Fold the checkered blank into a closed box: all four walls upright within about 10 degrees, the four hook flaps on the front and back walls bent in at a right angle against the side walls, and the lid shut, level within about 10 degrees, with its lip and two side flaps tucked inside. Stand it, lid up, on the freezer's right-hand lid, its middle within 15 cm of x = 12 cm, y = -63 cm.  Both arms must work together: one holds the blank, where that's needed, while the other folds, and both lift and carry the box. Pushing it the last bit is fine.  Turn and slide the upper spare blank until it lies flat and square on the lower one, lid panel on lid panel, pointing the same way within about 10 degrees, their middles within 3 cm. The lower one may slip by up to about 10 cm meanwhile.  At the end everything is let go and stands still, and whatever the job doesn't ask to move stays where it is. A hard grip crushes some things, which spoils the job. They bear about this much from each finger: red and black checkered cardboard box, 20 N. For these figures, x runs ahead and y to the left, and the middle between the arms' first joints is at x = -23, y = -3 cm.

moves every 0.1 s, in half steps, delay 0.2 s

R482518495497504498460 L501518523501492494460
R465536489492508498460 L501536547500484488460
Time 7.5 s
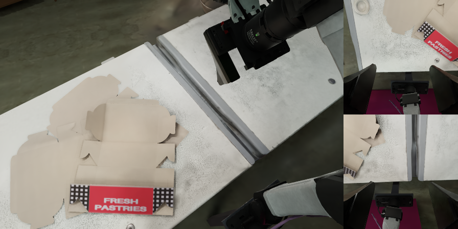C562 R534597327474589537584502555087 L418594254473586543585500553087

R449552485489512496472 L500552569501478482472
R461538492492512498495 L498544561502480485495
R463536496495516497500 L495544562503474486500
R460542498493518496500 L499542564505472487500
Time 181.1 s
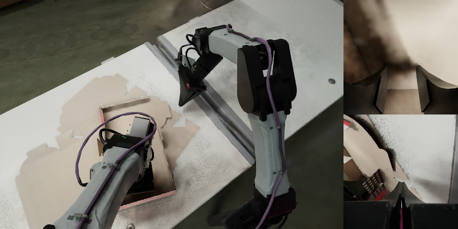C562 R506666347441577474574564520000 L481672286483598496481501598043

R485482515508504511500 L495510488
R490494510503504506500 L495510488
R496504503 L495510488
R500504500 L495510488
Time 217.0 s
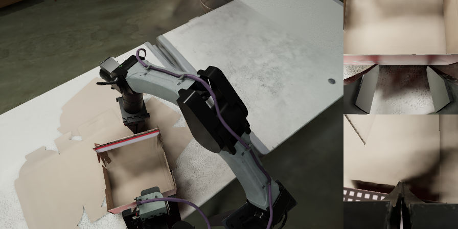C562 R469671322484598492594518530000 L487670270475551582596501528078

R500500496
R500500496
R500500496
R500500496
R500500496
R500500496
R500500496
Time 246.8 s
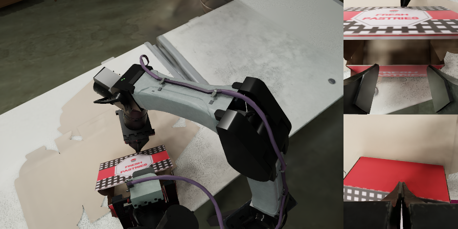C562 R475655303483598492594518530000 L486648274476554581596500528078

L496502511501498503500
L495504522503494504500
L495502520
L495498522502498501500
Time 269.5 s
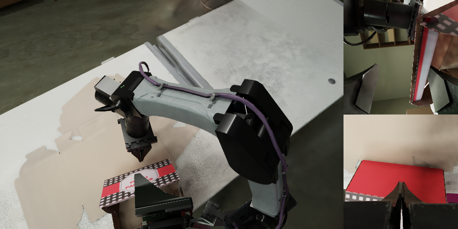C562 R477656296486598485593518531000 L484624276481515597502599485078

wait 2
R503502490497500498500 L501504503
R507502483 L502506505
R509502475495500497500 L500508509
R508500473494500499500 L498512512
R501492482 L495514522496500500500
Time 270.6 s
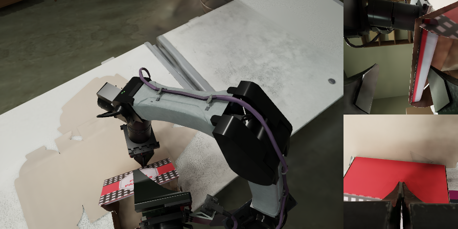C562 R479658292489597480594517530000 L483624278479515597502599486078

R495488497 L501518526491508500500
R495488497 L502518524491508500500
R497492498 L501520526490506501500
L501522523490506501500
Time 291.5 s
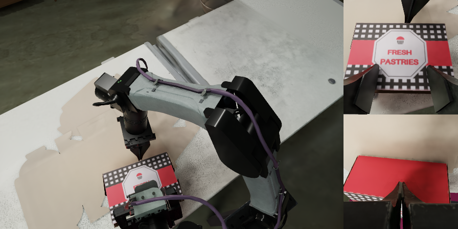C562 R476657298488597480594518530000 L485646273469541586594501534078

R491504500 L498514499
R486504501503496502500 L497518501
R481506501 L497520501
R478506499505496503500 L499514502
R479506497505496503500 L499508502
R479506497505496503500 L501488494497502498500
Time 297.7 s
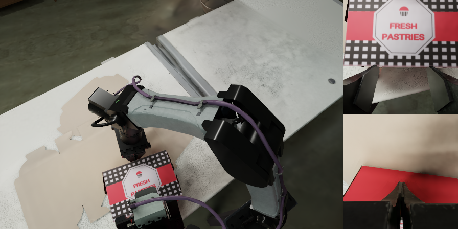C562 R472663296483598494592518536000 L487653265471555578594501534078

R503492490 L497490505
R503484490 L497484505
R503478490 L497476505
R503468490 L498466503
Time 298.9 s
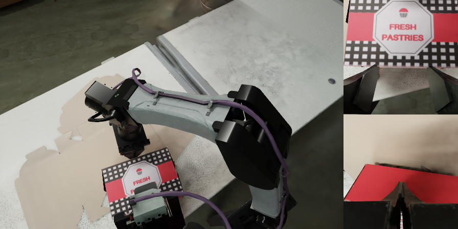C562 R472657297482598495592519536000 L487648266472556578594500534078

R504484489 L493480501
R504486489 L495488502
R506492490 L496496500
R506496490 L497498501
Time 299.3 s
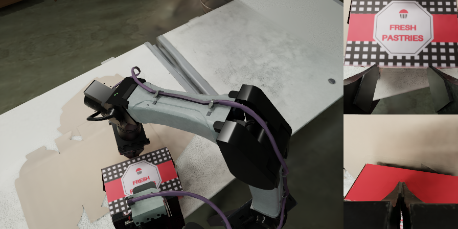C562 R471656297482598495592519536000 L487645266472556578594500534078

R508498490
R506498490 L496498503
R505498491
R505498491
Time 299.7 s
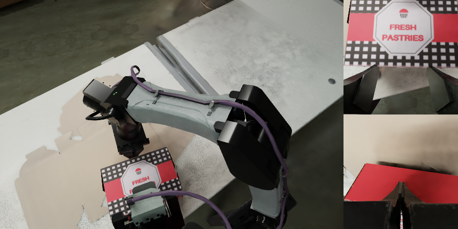C562 R471655297482598495592518535000 L487645266472556578594500534078

R505500491
R505500491
R505500491
R505500491
R510500499 L501498507502500501500
R516500504497502498500 L505498512502502501500
R524500518497506498500 L512496523502506501500
R536500529497508498500 L520494534503508499500
R547502542497512496500 L531494547504512497500
R555506549497512496500 L540494555505514496500
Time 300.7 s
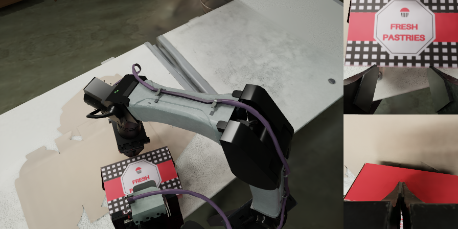C562 R472654298481598495592519534000 L487645267472556578595502533078

R563510556497514496500 L548492561506518494500
R568512559497514496500 L553490569506520494500
R571512562497514496500 L558490573507522492500
R570510567499514497500 L562488578508524493500
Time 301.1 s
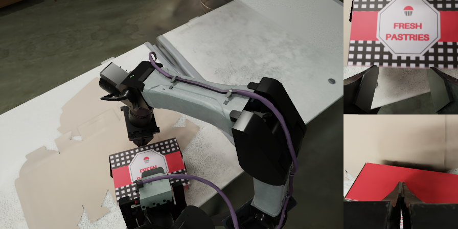C562 R479652305481598496594520526000 L490645273475556579596504528078

R573510566499514497500 L564488579509526491500
R573510566499516497500 L568488579508528490500
R554510546499510497500 L557488562508522490500
R555512545500510496500 L560488561508522490500
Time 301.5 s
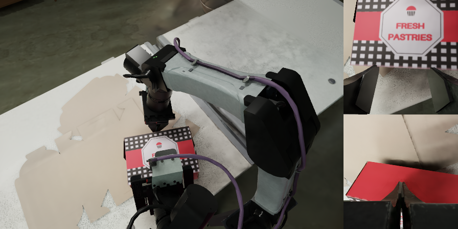C562 R488652316481598497597520516000 L495645283481556581598505519078

R560512549500510496500 L562490565508524490500
R565512559501514498500 L566492574509526489500
R569512561501514498500 L572488577511526485500
R552512543499510497500 L560484561511522485500
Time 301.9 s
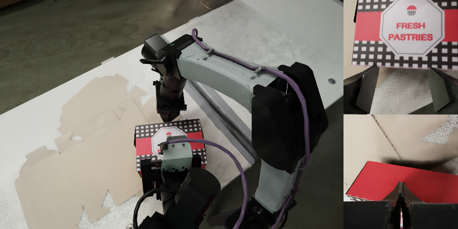C562 R496651323481598498598519509000 L500645290487557581599507511078

R544512536499506497500 L558484553510520487500
R537510532501506498500 L552486550510518487500
R538512535501506498500 L554486551511516488500
R535512531499506497500 L552486550512516486500
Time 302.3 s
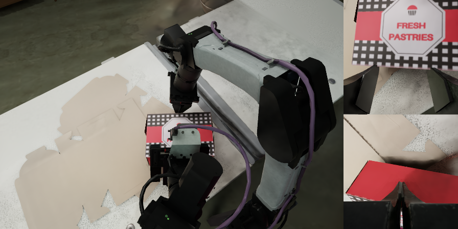C562 R504651330481598500598519502000 L504645296494557582600506503078

R532512529 L550482546512514486500
R528514525499504497500 L546482541512514486500
R527518522 L544484541511512485500
R524520518497504496500 L542486535511512485500
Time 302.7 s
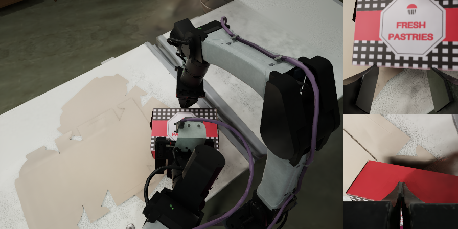C562 R508650334480598501598520498000 L507645300497557582600507499078

R524520518 L544486536511512485500
R524520518497504496500 L543486538511512485500
R524520518497504496500 L543484538511512485500
R519520515 L541484534511510485500
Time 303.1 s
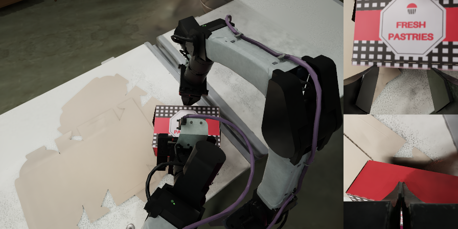C562 R510650335480598502598520497000 L508646302499557582600507497078

R514520512 L538482530513508484500
R513520510 L536482529513508484500
R513522510 L536482529513508484500
R513522510 L536482529513508484500
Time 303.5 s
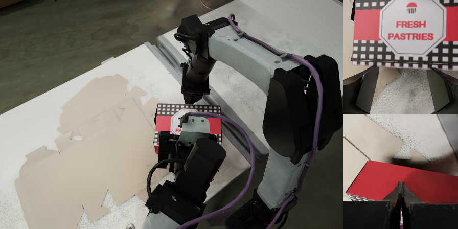C562 R511650336480598502598520495000 L509646303500557582600507496078

R510520508 L534480526512506486500
R507520504 L530476524512506486500
R503516502 L527474522512504486500
R500510500 L526472519511504488500
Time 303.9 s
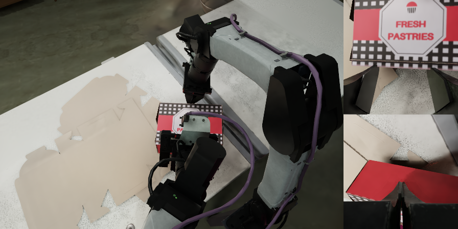C562 R512651337481598502598519495000 L510647304501557582600506494078

R497506501 L524472518511504488500
R497506501 L522472517513504489500
R496506500 L522472517513504489500
R497506498 L522474517512504491500
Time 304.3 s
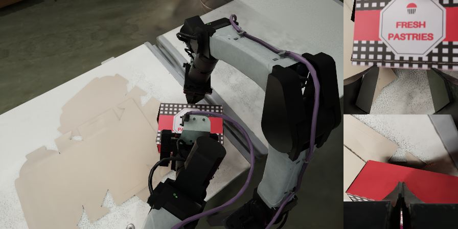C562 R513652338482598502598518494000 L511647304502557582600505494078

R497506498 L522474517510504490500
R497508498 L522474517510504490500
R502508501 L523478515508504490500
R508508507498502499500 L523484515502506492500
R516506513498504499500 L529488518498508495500
R522508519498506499500 L529494518495512497500
R530506524498508499500 L536498522495514497500
R536506525497512501500 L537500523492516498500
R545506530497514501500 L543502529492520498500
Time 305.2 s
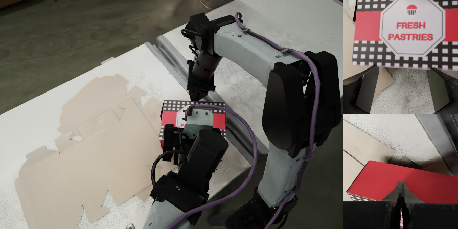C562 R516652341482598503598518492000 L513646307504558582600504492078

R549504532497514501500 L545504530492522498500
R552504534496516500500 L549506532491522500500
R552504534496516500500 L551508531490524501500
R558504535496518500500 L556512531488524500500
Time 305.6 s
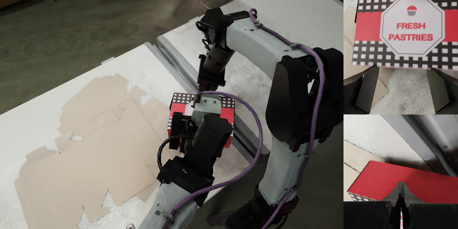C562 R524652347482598505597518484000 L519645314511559580599502485078

R562504532496518500500 L554514530487526502500
R566504530496518500500 L560514529490528501500
R569504529495518502500 L561516527490528501500
R569504527495520502500 L563518526492528502500
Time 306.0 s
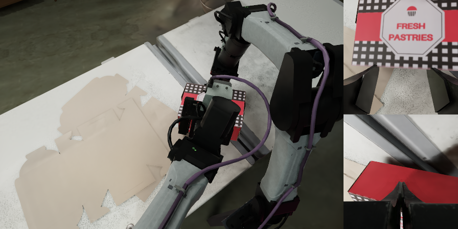C562 R535652355483598507595518475000 L526644322518561577597502476078

R570504526495520502500 L564520524492528502500
R570506523495520502500 L564524520492528502500
R570508518495518502500 L566530516490528501500
R567510515495518502500 L568532513489528503500
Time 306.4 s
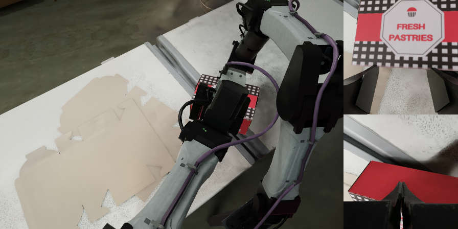C562 R547653361484598509591518464000 L535644330527561575594501465078

R567512512495518502500 L570536509489526503500
R563512510494516503500 L569536504491524504500
R558512507492514502500 L562538500491522504500
R538510498492510502500 L546536491490518506500
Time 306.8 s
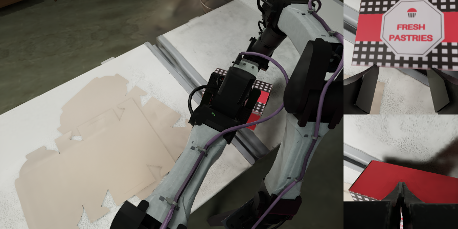C562 R560654366485598512587519454000 L543644336536560571589500455078

R532508495493508501500 L542536487490516506500
R528506495495508502500 L538538485490514506500
R531506497495508502500 L542538487490514506500
R528510495493508501500 L541542484490514506500
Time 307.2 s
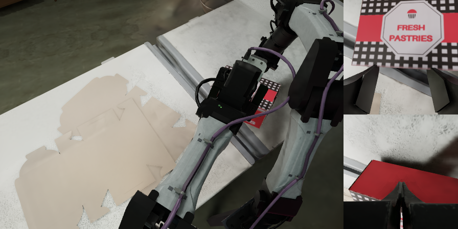C562 R567655368485598512584519449000 L549645340541560569586500449078

R522510494492506502500 L539542480490512506500
R518508492492506502500 L535542478490512506500
R516506493495506502500 L532540479490510506500
R517506494495506502500 L531542481490510506500
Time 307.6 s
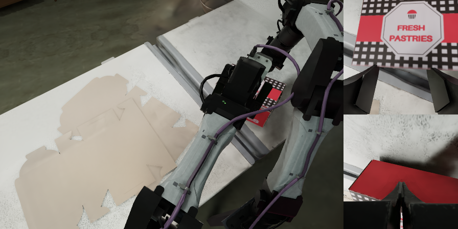C562 R572655369485598512582519446000 L552645342544560567584500446078

R517506494495506502500 L532542479490510506500
R512506495495504502500 L530542480490510506500
R507506492495502502500 L525542475490508506500
R501506489495502502500 L520542472489506508500
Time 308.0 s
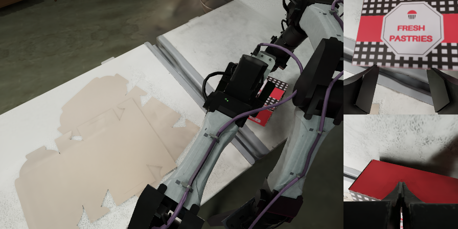C562 R574655370486598513581519444000 L554645343545560566582500443078

R501506489495502502500 L520540472490506506500
R501506489495502502500 L520540472490506506500
R501506489495502502500 L520540472490506506500
R500506491495502502500 L518538476490506506500
